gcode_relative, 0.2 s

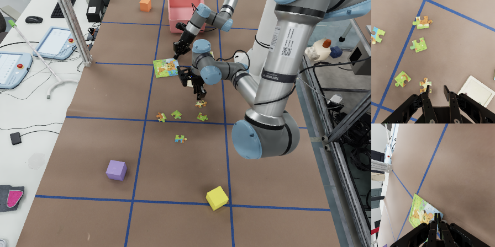R 474 -62 20, 49 31 -82, -69 -43 -58, 6. L 345 246 38, 0 0 -100, 39 -92 0, 45. Camera 397 1098 1017, 0 -57 -82, -100 -3 2

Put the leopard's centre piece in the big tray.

T1 G91 G1 X0.0 Y0.0 Z0.0 A0.0 B0.0 C0.0 S5.4
T2 G91 G1 X-2.5 Y4.5 Z-11.6 A0.0 B0.0 C0.0 S45.1
